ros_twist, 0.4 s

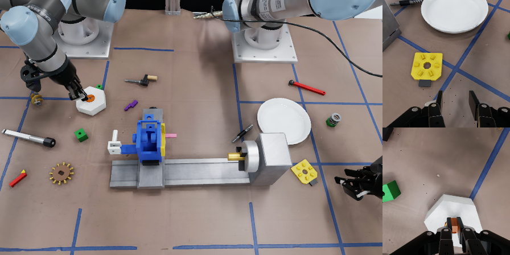R 341 -286 56, -5 18 -98, -94 -35 -2, 12. L 613 512 54, -49 -30 -82, -53 85 0, 41. Camera 869 17 792, -49 6 -87, 2 100 5

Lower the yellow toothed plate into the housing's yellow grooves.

right_twist: {linear: {x: 0.000, y: 0.023, z: 0.041}, angular: {x: -0.01, y: 0.00, z: -0.06}}
right_gripper: {position: 0.000}
left_twist: {linear: {x: 0.022, y: -0.046, z: -0.002}, angular: {x: 0.00, y: 0.00, z: -0.02}}
left_gripper: {position: 0.040}
